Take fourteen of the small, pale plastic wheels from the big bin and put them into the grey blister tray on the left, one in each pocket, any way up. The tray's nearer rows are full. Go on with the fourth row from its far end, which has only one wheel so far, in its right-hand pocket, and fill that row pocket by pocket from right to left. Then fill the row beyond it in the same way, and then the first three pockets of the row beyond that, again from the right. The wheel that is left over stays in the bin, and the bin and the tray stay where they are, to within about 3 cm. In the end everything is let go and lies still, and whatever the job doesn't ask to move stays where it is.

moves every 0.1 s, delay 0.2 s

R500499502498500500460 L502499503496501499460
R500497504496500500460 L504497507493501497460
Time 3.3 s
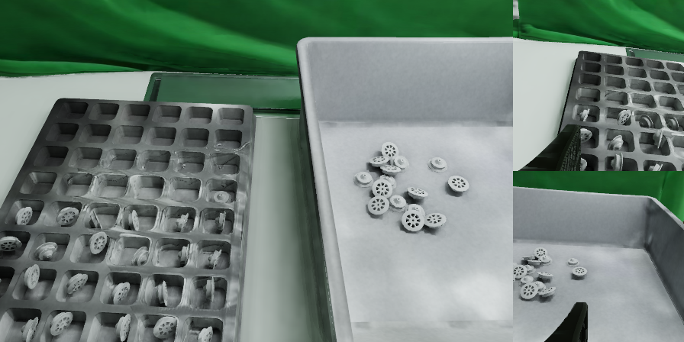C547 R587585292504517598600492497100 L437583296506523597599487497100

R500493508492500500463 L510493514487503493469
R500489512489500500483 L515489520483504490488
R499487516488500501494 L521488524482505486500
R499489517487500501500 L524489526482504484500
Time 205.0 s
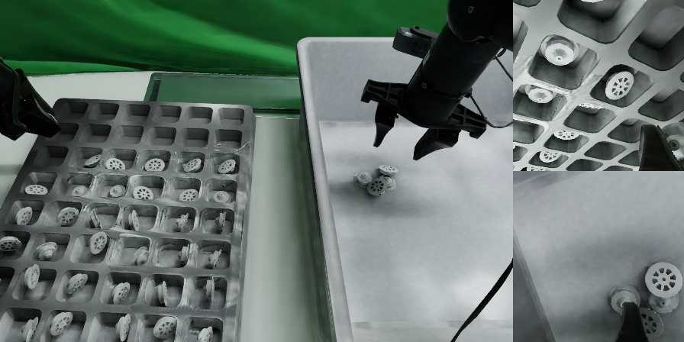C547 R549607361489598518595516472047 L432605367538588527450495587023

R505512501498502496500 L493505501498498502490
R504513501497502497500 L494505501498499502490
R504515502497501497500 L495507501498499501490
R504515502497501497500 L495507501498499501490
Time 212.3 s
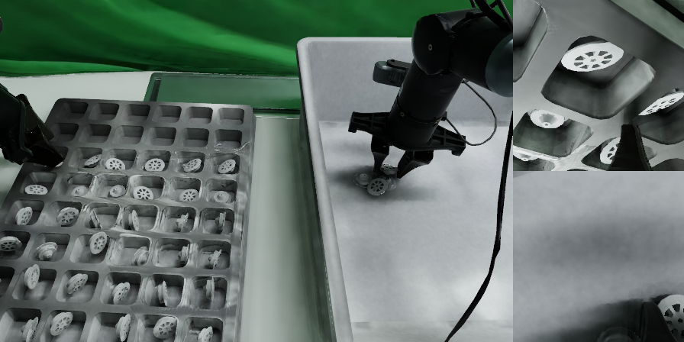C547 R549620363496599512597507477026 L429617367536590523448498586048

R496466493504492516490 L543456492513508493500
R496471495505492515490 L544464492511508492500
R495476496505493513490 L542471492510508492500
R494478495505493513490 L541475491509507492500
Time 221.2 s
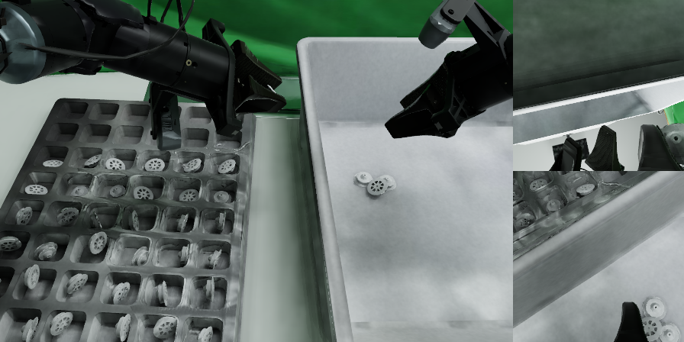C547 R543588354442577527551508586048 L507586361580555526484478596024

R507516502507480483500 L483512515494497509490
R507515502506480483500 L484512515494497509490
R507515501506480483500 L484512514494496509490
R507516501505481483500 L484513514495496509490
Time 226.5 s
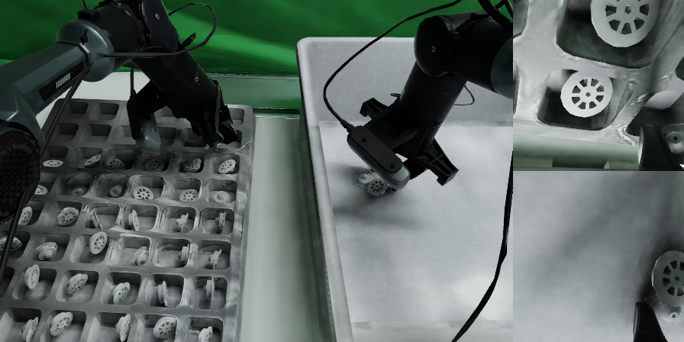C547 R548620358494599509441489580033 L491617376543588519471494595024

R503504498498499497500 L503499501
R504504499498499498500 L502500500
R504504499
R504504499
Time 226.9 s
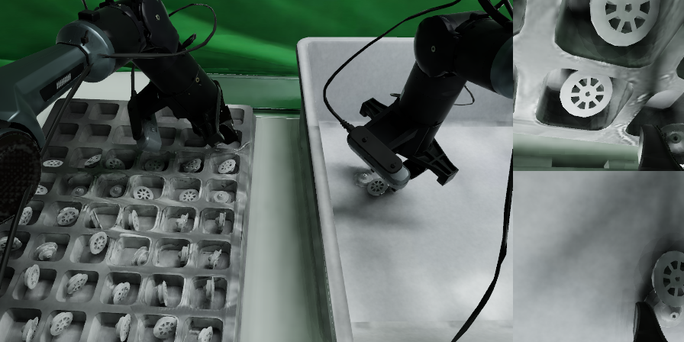C547 R548620358494599508440490580033 L492617377543588520470493595024

R503504498
R503504498499499497500
R503503498
R503503499
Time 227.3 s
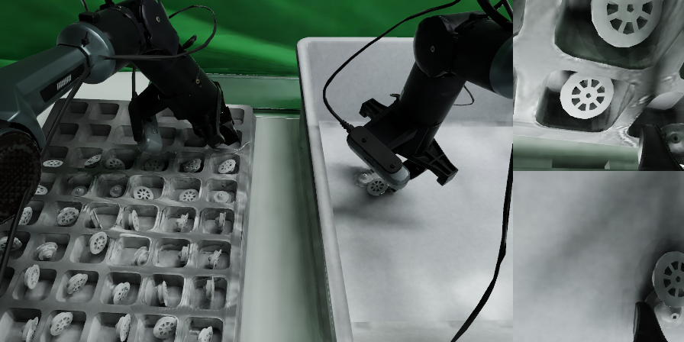C547 R548620358494600508440490580033 L492617376544588519471493595024

R503503499 L500498500
R503503499 L500498501
R503503499 L501498501
R503503499 L500498501
R502503499 L501497501
R501502498 L500498501
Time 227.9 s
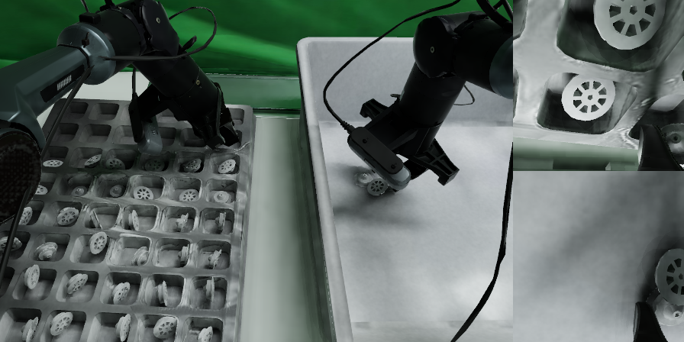C547 R548621358495600508440491579033 L492617376544588519471494595024

L500498501
L500498501
L500498501
L500498501
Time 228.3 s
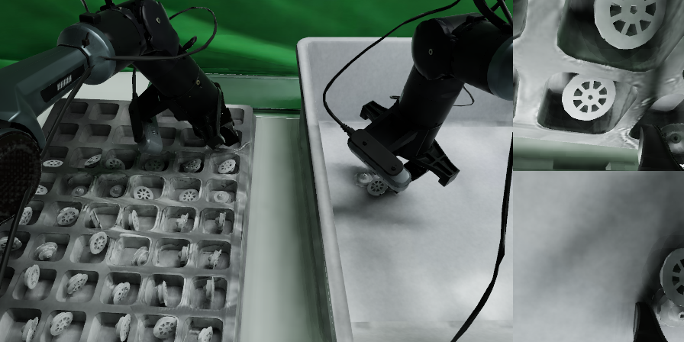C547 R549621358496600508439491579033 L492617376544588519471494595024

R501500499499500500474 L500498501500500500514
R501501499499500500474 L500498501499500500511
R500501499500500500488 L500498501500500500508
R500500500500500501489
R500500500500500501489 L499503499
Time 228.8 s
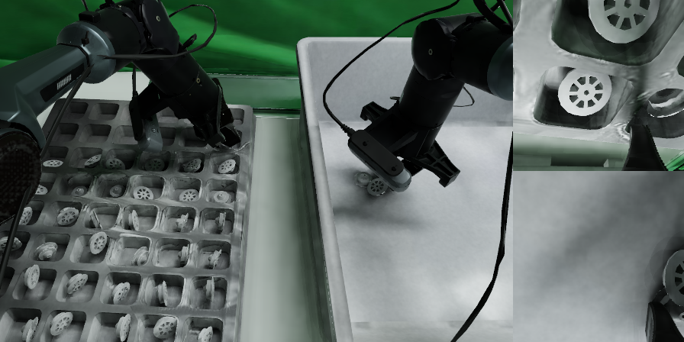C547 R549621357496600507439492579019 L492617377544587520471493595034

L499503497
L499503497
L499503498
L500502498
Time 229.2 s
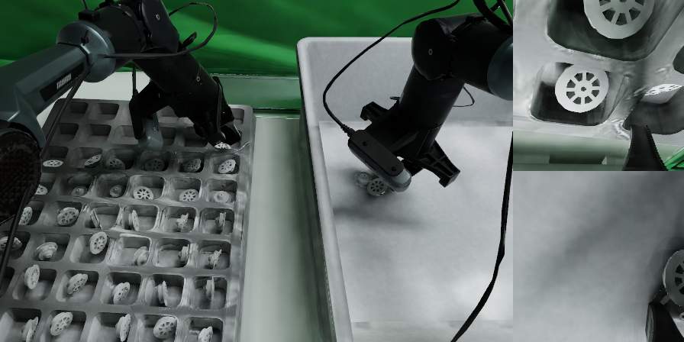C547 R549621357496600507439492579019 L492616377544587520471493595034

L500501498
L499501498
L499502498
L499502498
L500501499
hold
R500492499501502501490 L500496499499500500520
R500483498502503503490 L500492499500500500520
R499477498502510507490 L501484497502502498510
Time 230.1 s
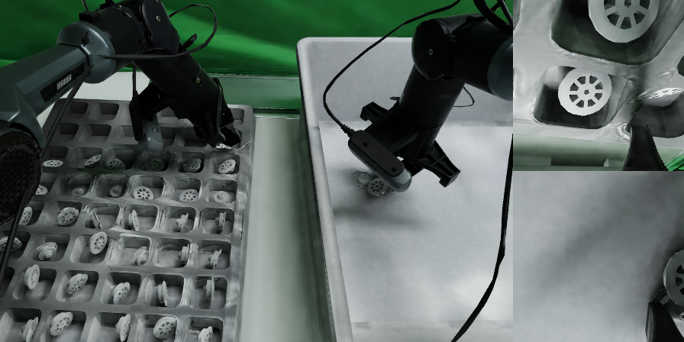C547 R549621357496600507439492579019 L492617377544588520471493595039

R498472500503515511490 L502476496504503496500
R499472501502520513490 L503472494505505494500
R499474501501521514490 L504473494505505494500
R498476502500522514490 L504476494505505494500
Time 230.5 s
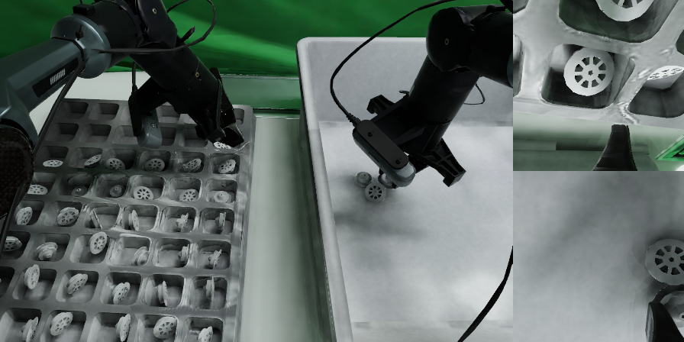C547 R548616355490599507447489584019 L493612376547586521473492596053

R497477502500522514490 L503478494505505494500
R497477502499522514490 L503479493505505493500
R497477501499522515490 L504480493505505493500
R497478501498521515490 L505481493505505493500
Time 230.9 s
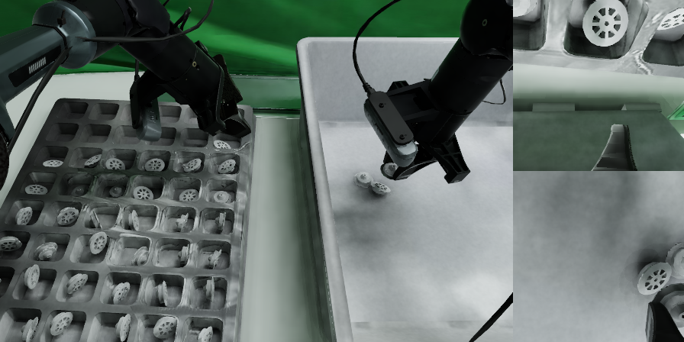C547 R547611354478597508470485594019 L496605373554581521479489597053

R497478502498521514490 L505481492506505494500
R496479502497521514490 L505482491506505494500
R496479501497521514490 L506483491506505494500
R496479501496521515490 L507483491506505493500
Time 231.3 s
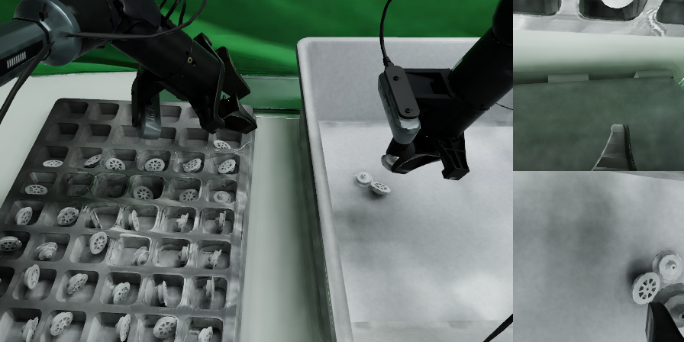C547 R546606352466593510493487599019 L499600369562576521484486598053

R497479501496521515490 L507484490506504493500
R497479501495521514490 L507484490506504493500
R496479501495521514490 L507485490506504493500
R496480501494520514490 L508485489506505493500
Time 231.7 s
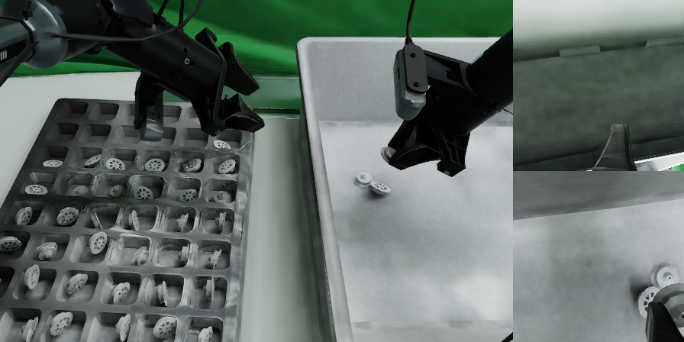C547 R545602351454588513517495598019 L502595366568570521489481598053

R496480501494520514490 L510485487506505494500
R496480501494520514490 L511485487506504494500
R496480501494520515490 L512485486507504494500
R496479501493519515490 L514486486507504493500
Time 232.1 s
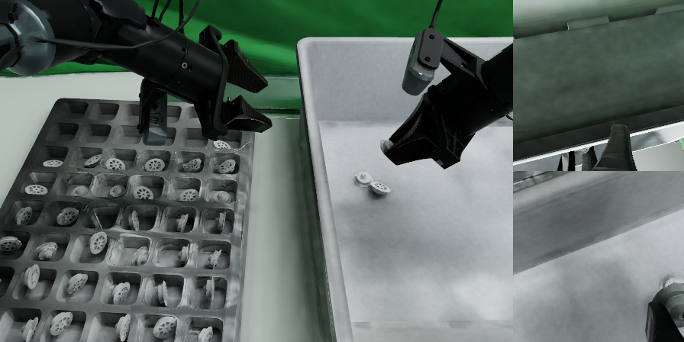C547 R543597349445582515537507593019 L504591362574563522492476597053

R496479501493519515490 L514486487507504493500
R495479501492519515490 L515486487508504494500
R495479501492519515490 L516486487508504494500
R494479501492518515490 L517486488508505494500
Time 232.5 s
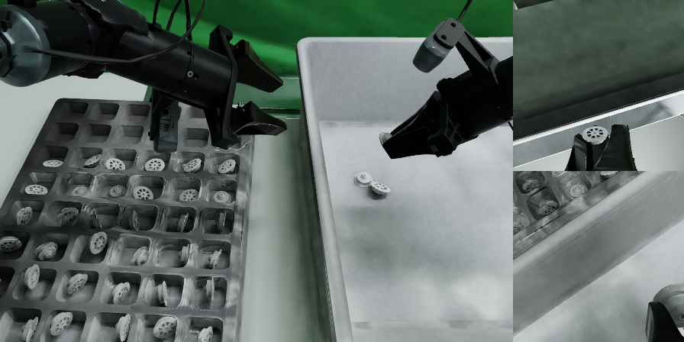C547 R541593348436575519552523582019 L509588357579556522494470595053

R494478501491518515490 L518487488508505494500
R492478502491517515490 L520488489508504495500
R492477502491517516490 L521488490508504495500
R490478503491516516490 L523489492508504495500
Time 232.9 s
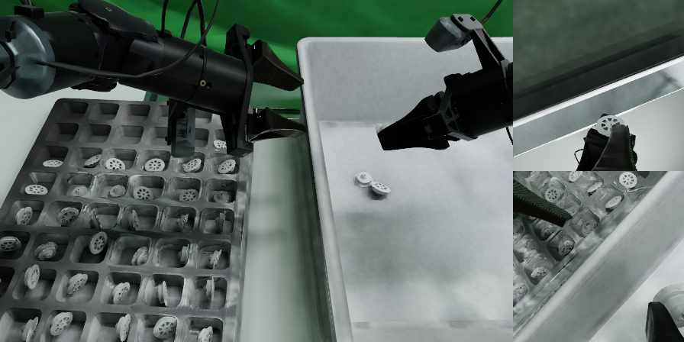C547 R539589347429567524562541567019 L514584353584549522497463593053

R488478504490515516490 L524490494508505495500
R491482505494511511490 L517493496505503496500
R491485505496508509490 L516497498504503497500
R492487504497506507490 L515499501503503498500
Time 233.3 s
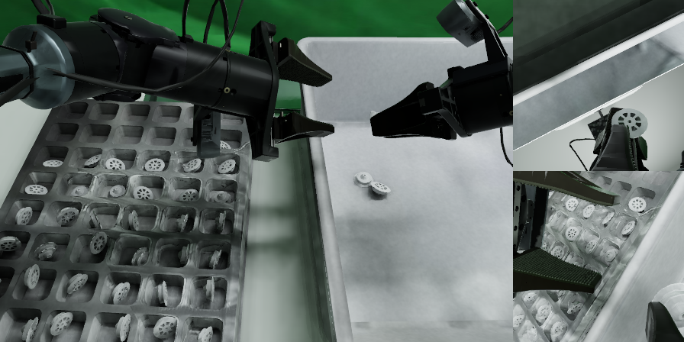C547 R536585347424558529563559550019 L522581351587543523499455589053

R492488504497504506490 L516501502503503498500
R493489503498503505490 L513501502502502499500
R495490504499503504490 L511501502
R495490504500502503490 L510501503501502499500
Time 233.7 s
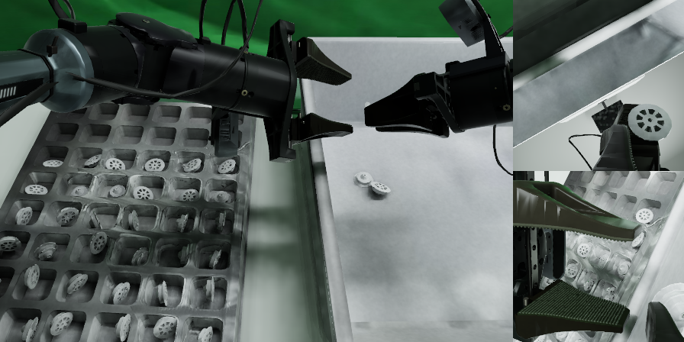C547 R534583348422554531562566543019 L526580350589540522501452588053

R495491504500502503490 L510501503
R495492504500502503490 L509501503
R497493504 L509501502501502499500
R498494504 L508501502
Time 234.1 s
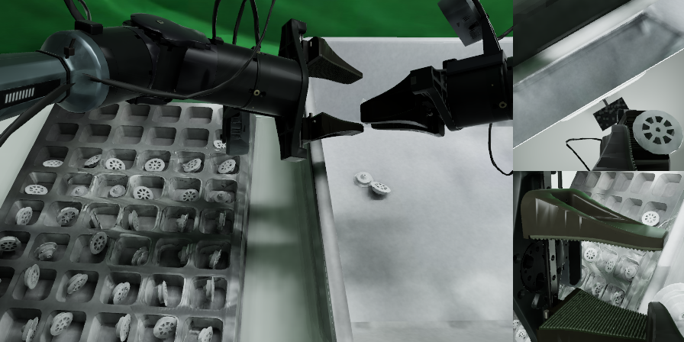C547 R532582348421552531561569540019 L529580351589540521501450587053

R499495504 L506502501
R499495503 L504501501
R499495503 L502501501
R499495503 L502501502
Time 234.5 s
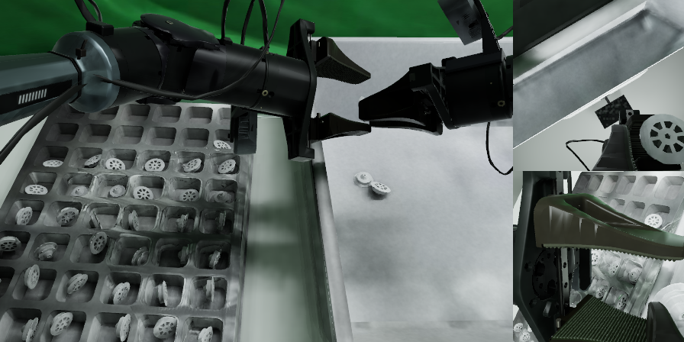C547 R532581348420551532560569539019 L531580351590539520502450587053

R499495503 L501501502
R499495503 L501501502
R499495503 L501501502
R499496503 L501501502
R499496502 L501501502
R500496502 L501501502
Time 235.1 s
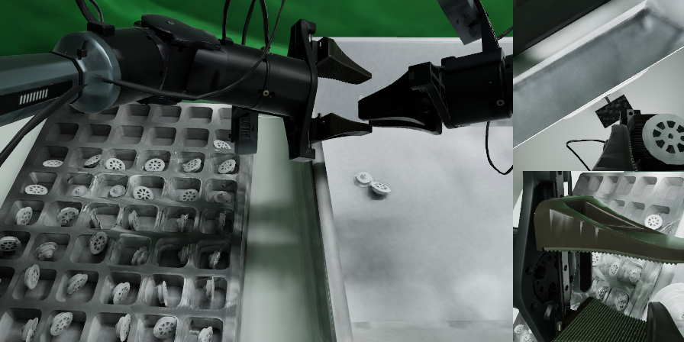C547 R532581348420551532560570539019 L531580351590539520502450587053

R500496502 L501501502
R500496502
R500497502
R500497502
R500497502
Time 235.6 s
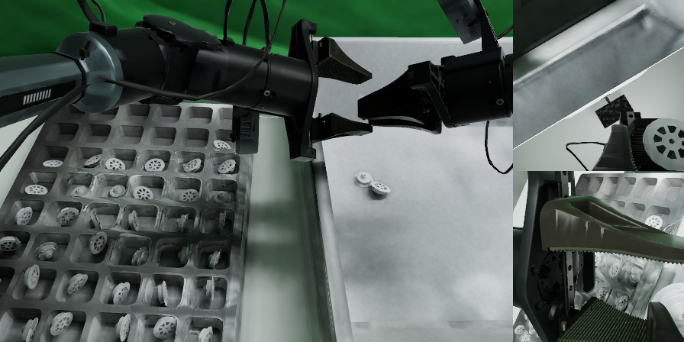C547 R532581348420551532560570539019 L532581351590539520502450586053

R500497502
R500497502
R500497502
R500497501
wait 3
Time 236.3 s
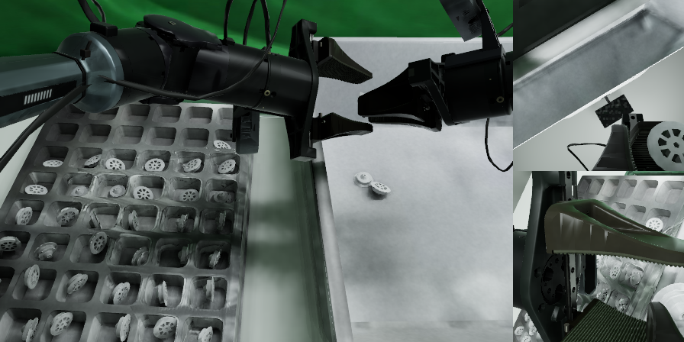C547 R532580349420551533560569539019 L532581351590539520502450586053

R500499500500500500508 L501500499500500500460
R499499501 L502500499500500500460
L501500499500500500468
L501500499500500500481
L501500499500500500481
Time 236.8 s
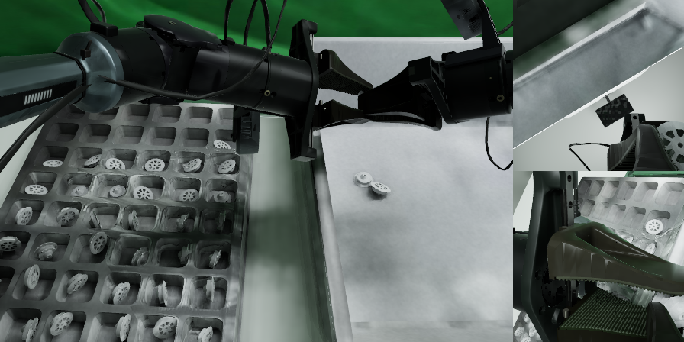C547 R532580349420551533560569539019 L532581351590539520502450586027

L501501499500500500481
R500500499500500500529 L500501499
R501500499500500500529
R510500498500501498517 L489498498499498501490
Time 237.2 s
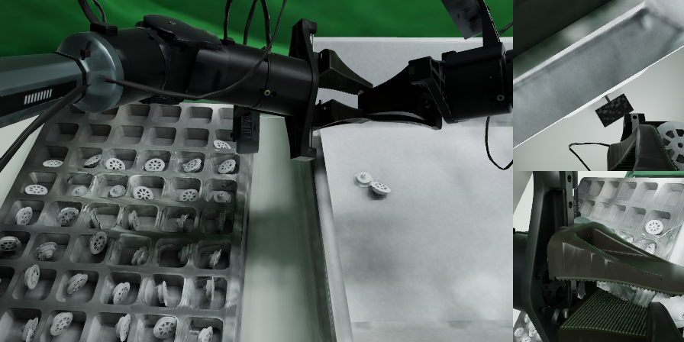C547 R532580349420551533560569539025 L532581351590538520502450586027

R519500497500503497500 L479495497498496501490
R521507499499500492500 L467495500495494503490
R521515502498498488500 L458495505493493505490
R518520503497495485500 L454497507490493506490
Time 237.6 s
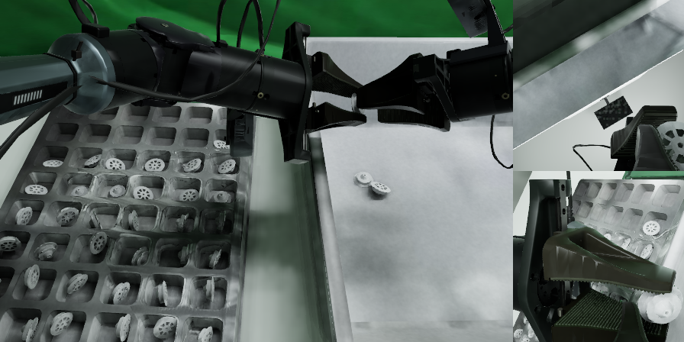C547 R534579349421552534562569539048 L529581351589539521501451587027

R512518502497496489500 L467500503493495505490
R510520502496495489500 L470505505492495507490
R509522503496494487500 L468509509490494508490
R508523503497493486500 L466509512489493509490
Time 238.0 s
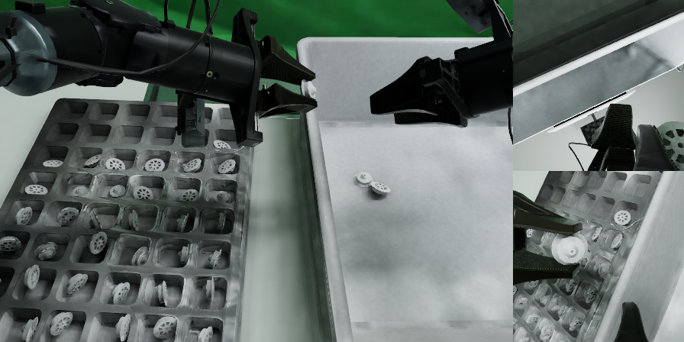C547 R538583351428561532569560540048 L516580355586545525496458591027

R507524503497492484500 L463511517488492510490
R505525502497492483500 L464516520487491511490
R505522501497493485500 L470518517488492510490
R505524501497493483500 L470521518488491511490
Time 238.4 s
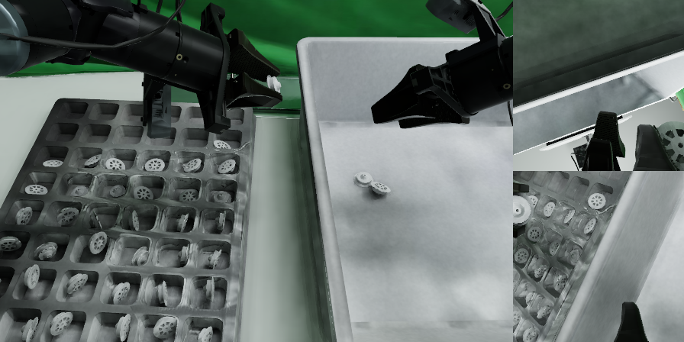C547 R540588354436572527574550544048 L505582359580555525492468594027

R506525502497493482500 L469522520488489512490
R505522501497494484500 L473519516490490511490
R506523501497494483500 L472521517490489511490
R506525501497494482500 L470523519489488512490
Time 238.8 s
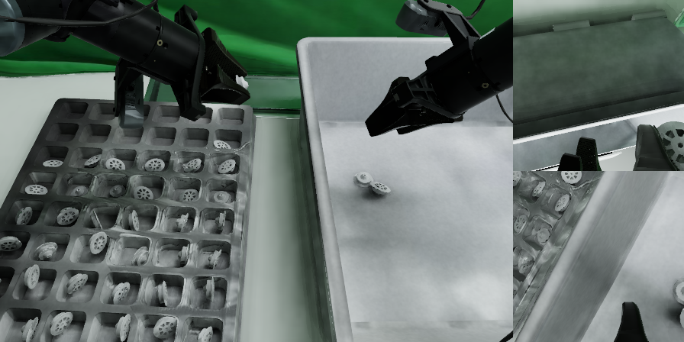C547 R540594355447582521579537549048 L496587366570567525486478597027

R505522501497495484500 L475520516491489510490
R505524501497495484500 L475524515490489511490
R505524501497495484500 L477525514491489511490
R505523501498496484500 L477526513491489510490
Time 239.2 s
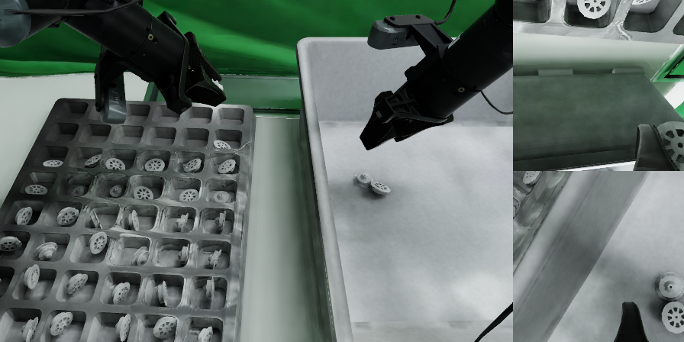C547 R541600357461590517581525554048 L488594372560576525477486596027

R506518499498497488500 L483519508494492507490
R506516499498498491500 L487517506495494506490
R505515500498498492500 L490515505496495505490
R505515500498498492500 L491516505496495505490
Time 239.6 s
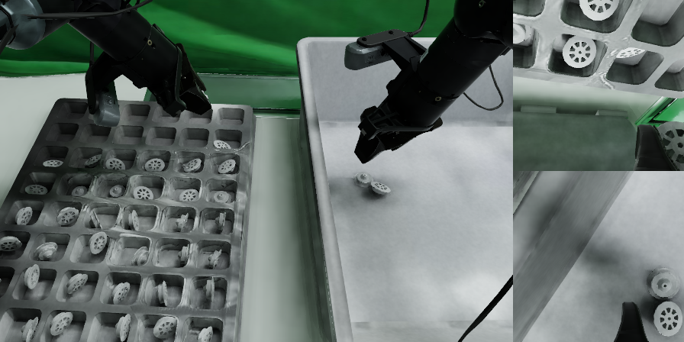C547 R540605357473595514581514557048 L483601375551583523470492595027

R505514499498498492500 L492515504497495505490
R504512498498498493500 L492513503497496505490
R504509498498499495500 L494508503498497504490
R505510499498499496500 L495507502498498503490
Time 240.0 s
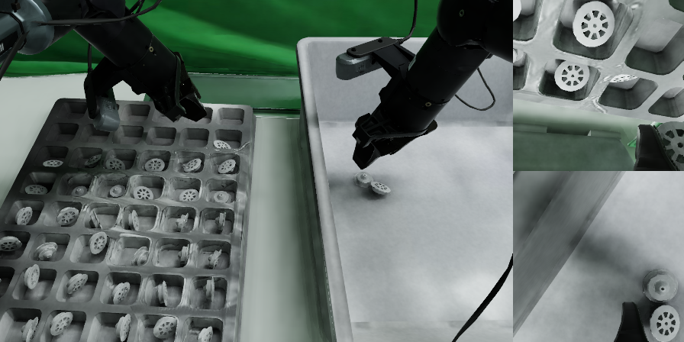C547 R540608358478597514580510559048 L481605376546586522466494594027

R504512499498500497500 L496508501498498502490
R504513499497500497500 L496510501498498502490
R503513499497499497500 L496510501498498502490
R504510499498499497500 L496507501
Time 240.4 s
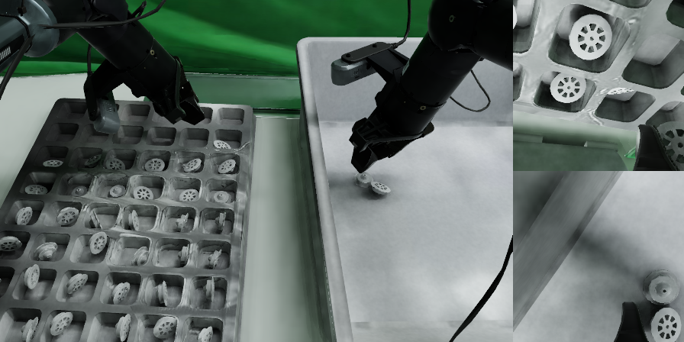C547 R540610358480597513580509559048 L480607377545587521465496594027

R504508498498499498500 L496504501
R505506498 L497502501
R505505498 L497501501
R505505498 L497502501
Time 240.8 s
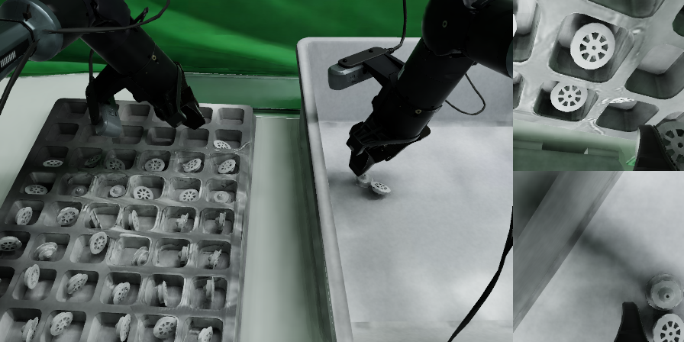C547 R540612358481597512580509559048 L480609377544587520465497594027

R505505498 L496502501
R504505498 L497502501
R504505498 L497502500
R503504498 L497502500
R504504498 L497502501
R504503498 L496502501
R503503499 L496502500
R503503498 L497502500
R503503498 L497502500
R503503499 L496502500
R503503499 L496502500
R503503499 L497502500
R503503499 L497502500
R502502499 L497502500
R502502499 L497502500
R502502499 L497502500
R502501499 L497501500
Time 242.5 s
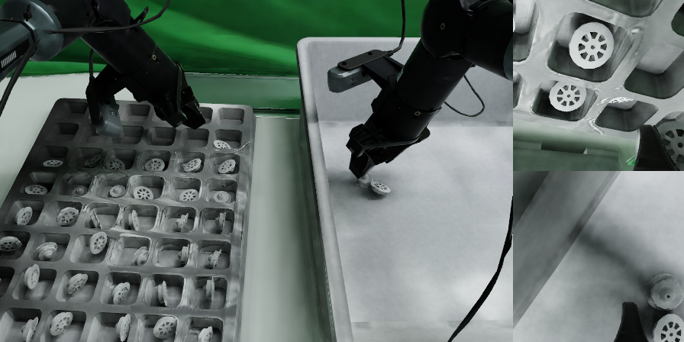C547 R540613358481598511580509559048 L480609377544587520465497593027

R502501499 L497501500
R502501499 L497501500
R502501499 L497501500
R502501499 L498501500
R502501499
hold
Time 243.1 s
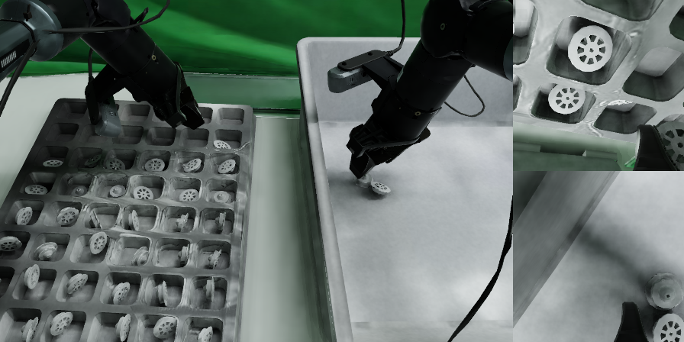C547 R540613358481598511580509559048 L479610377544588520464497593027

hold
hold
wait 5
R500506501500501499485 L500505500
R499511502500501499485 L499509501
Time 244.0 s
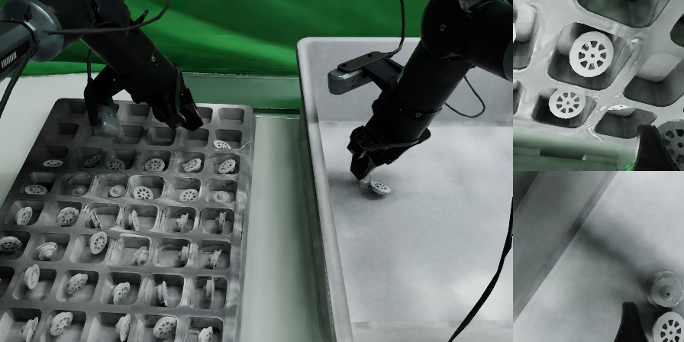C547 R540613357482598510580509559048 L479610377543588520464497593027

R499514502500501500492 L500511501
R498515502 L500510503
R497513504 L501510503
R496511505 L501511503
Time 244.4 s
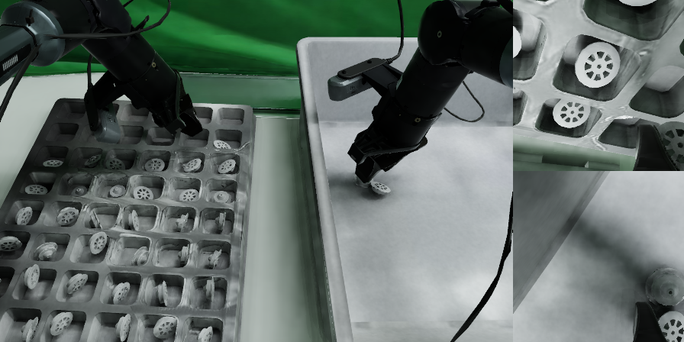C547 R541616357483598509580508559033 L479612376542589518463498593027

R496511505 L502511502
R497511505 L502512502
R497509504 L502510502
R497506504 L503507502
